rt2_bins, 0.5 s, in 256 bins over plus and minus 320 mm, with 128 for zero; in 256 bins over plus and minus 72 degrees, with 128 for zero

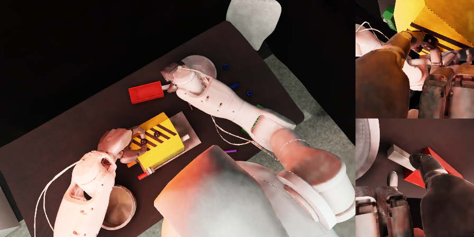R 554 -193 43, 2 4 -100, -89 45 0, 30, tips -53 -73 197, -50 -112 198, -28 -77 96, -8 -81 89, 10 -88 81. L 381 40 199, -23 -50 -84, 93 -37 -4, 19, tips -49 80 193, -50 107 194, -29 79 95, -10 81 92, 9 87 81. Camera 188 45 1038, 22 -17 -96, -61 -79 0

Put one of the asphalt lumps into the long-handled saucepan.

0 128 128 128 128 128 128 167 128 128 128 128 128 128 128 128 128 128 128 128 128 128 128 128 128 133 128 128 128 219 128 128 128 128 128 128 128 128 128 128 128 128 128 128 128
